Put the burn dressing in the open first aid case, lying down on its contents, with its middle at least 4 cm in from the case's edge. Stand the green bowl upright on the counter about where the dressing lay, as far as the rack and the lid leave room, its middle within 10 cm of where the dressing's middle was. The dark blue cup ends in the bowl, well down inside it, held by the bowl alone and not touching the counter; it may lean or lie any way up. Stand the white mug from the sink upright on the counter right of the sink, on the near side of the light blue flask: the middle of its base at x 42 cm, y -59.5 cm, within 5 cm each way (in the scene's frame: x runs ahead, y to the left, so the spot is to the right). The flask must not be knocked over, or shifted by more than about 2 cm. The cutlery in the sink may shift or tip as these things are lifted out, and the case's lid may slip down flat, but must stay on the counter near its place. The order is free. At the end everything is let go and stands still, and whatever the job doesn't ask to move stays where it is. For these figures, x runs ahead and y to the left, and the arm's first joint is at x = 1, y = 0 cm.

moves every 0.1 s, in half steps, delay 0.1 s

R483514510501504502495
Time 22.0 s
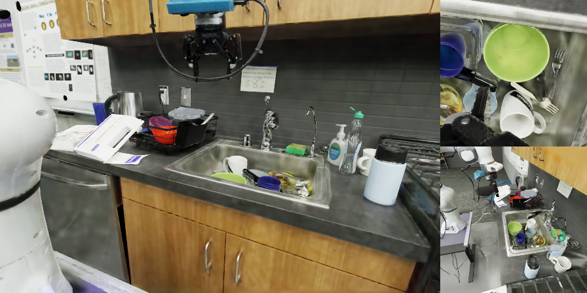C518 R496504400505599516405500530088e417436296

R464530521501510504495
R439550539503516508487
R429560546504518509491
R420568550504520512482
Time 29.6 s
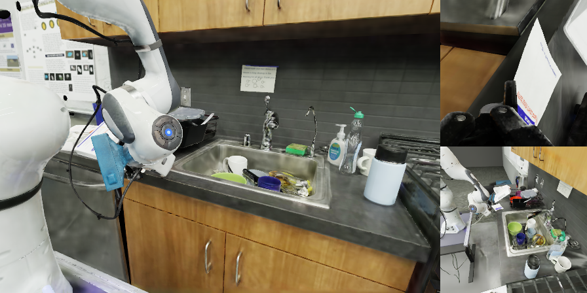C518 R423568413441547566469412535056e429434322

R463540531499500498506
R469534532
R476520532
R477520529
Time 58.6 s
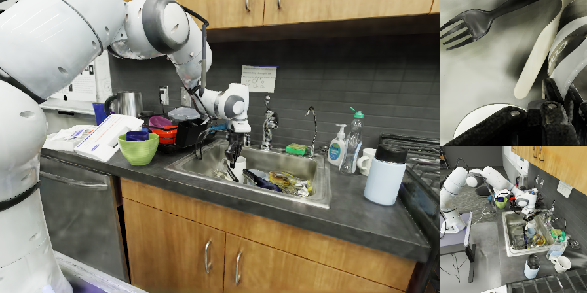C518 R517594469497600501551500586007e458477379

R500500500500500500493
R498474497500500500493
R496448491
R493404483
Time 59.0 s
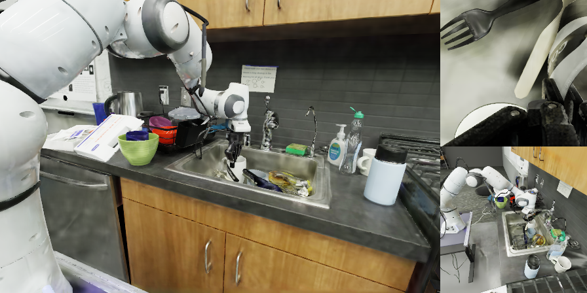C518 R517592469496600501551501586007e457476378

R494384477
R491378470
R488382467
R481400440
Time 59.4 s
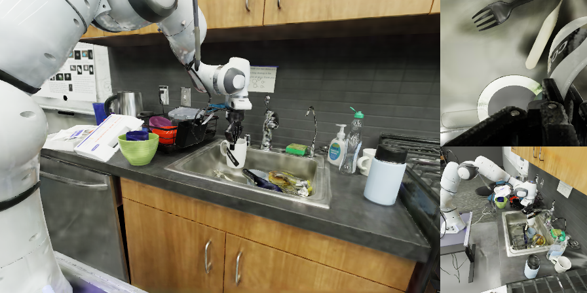C518 R515569465496600502551501586007e453463370

R478416417
R480440389
R485450383
R498468376
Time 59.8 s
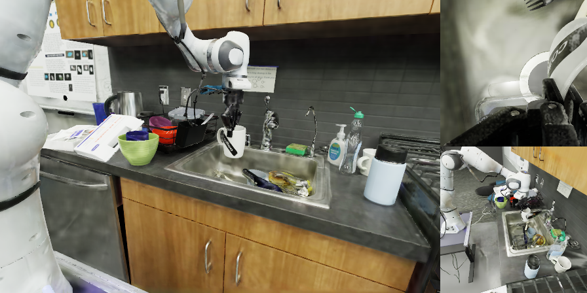C518 R512554450496600501551501586007e446449358

R506480375
R525494377
R536498378
R556498389
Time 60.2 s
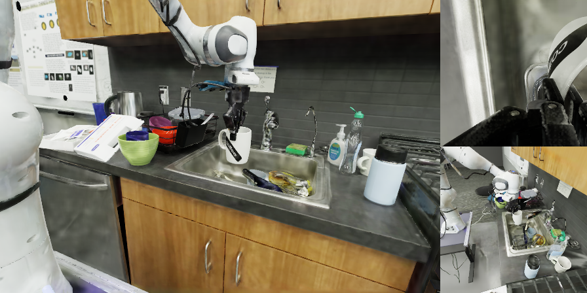C518 R514550420496600501551501586007e439439341

R569496397
R584496408
R590498413
R597498423
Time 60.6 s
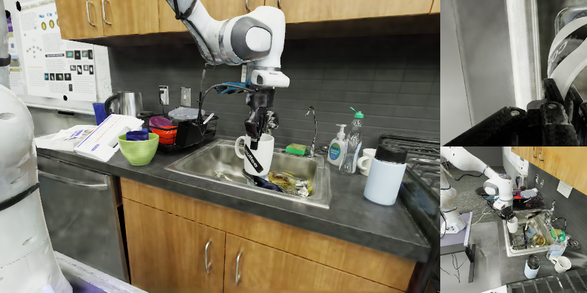C518 R527550400496600501551501586007e439438335

R600498431
R603496431
R603496431
R604496428
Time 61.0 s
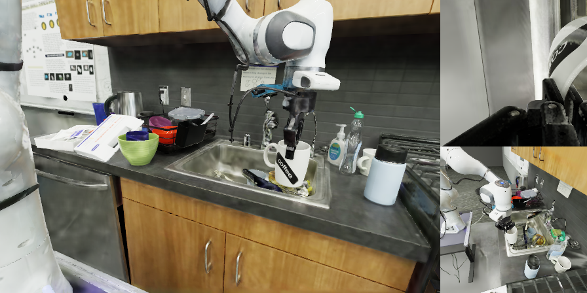C518 R551550382497600501551501586007e449442338

R603496431
R605496430
R605496430
R595496437
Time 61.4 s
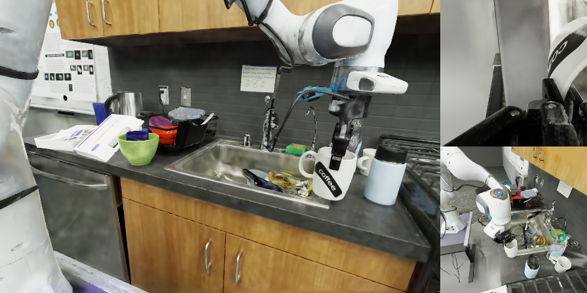C518 R572550366497600501551501586007e462449340

R584496445
R559502465
R541510475
R520518490
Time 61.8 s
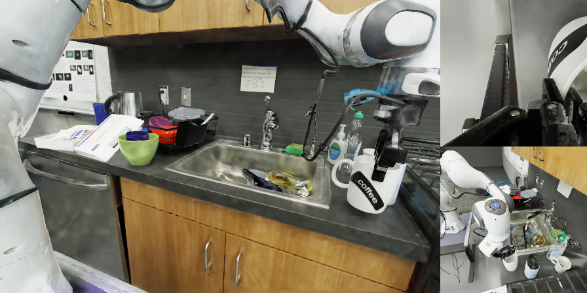C518 R588552355496600501551501586007e473458341

R514520495
R507520500
R504520499
R503510500
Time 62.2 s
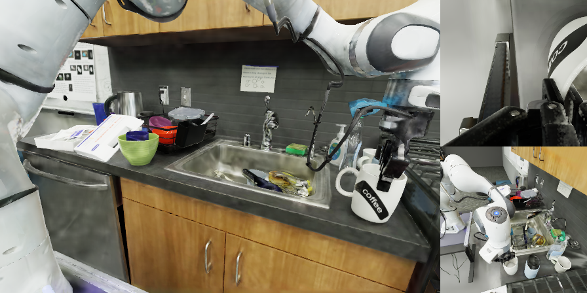C518 R590557354496600501551501586007e476461341

hold
hold
hold
R501502502502500499527
R501502502502500499527
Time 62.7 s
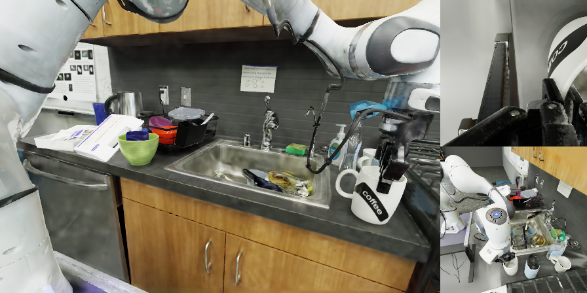C518 R590557354496600501551501586007e476461341

R500500500502500499526
R499498498500500500516
R499472498500500500510
R499446498
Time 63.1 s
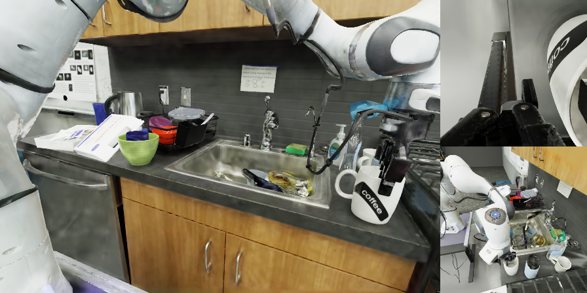C518 R591557354497600502551499586034e476460341

R498418497498500501509
R498412494
R500436497498500501506
R499456496
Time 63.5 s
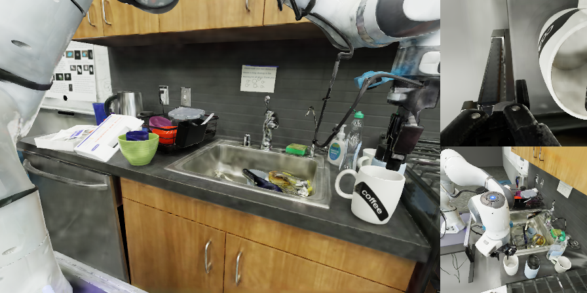C518 R591541354498600502550499586043e474458339

R499484496
R498494497
hold
hold
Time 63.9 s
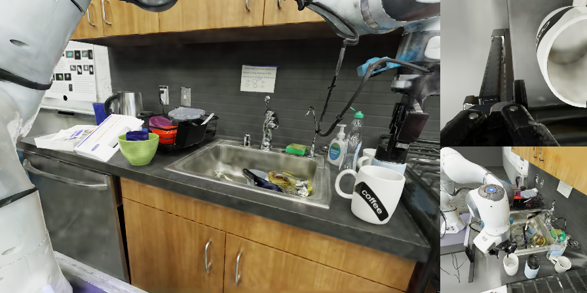C518 R591537354497600502550499586045e474457339

hold
hold
hold
hold
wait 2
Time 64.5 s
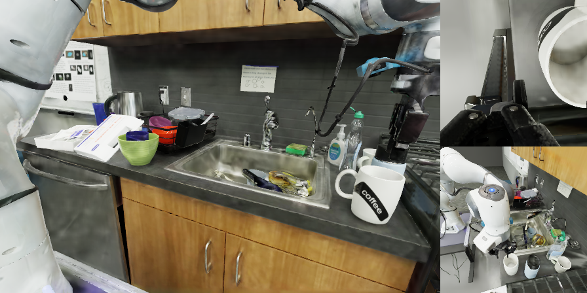C518 R591537354497600502550500586045e474457339

hold
hold
hold
hold
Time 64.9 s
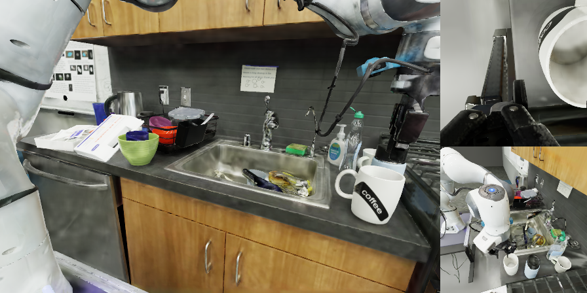C518 R591537353497600502550500586045e474457339

hold
hold
hold
hold
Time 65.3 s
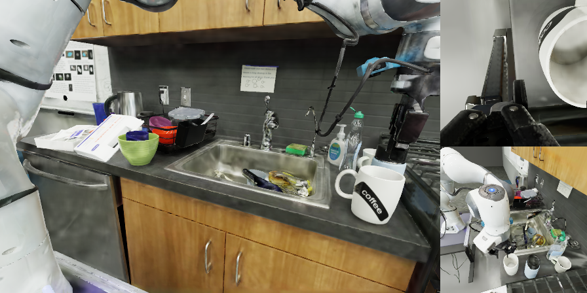C518 R591537353497600502550500586045e473457339

done
